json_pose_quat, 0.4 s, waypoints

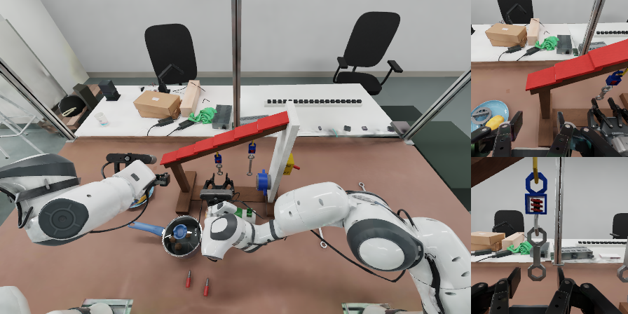R 540 74 208, 100 -2 -7, -2 -100 0, 54. L 426 280 384, 71 -3 -70, -3 -100 0, 52. Camera 69 1 930, 63 0 -78, 0 -100 0
{"right": {"position": [0.540, 0.074, 0.208], "rotation": [0.008, 0.730, -0.007, 0.683], "gripper": 0.054}, "left": {"position": [0.426, 0.280, 0.384], "rotation": [0.008, 0.922, -0.015, 0.386], "gripper": 0.052}}

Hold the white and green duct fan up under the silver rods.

{"right": {"position": [0.433, 0.067, 0.223], "rotation": [0.006, 0.743, -0.009, 0.669]}, "left": {"position": [0.427, 0.280, 0.384]}}
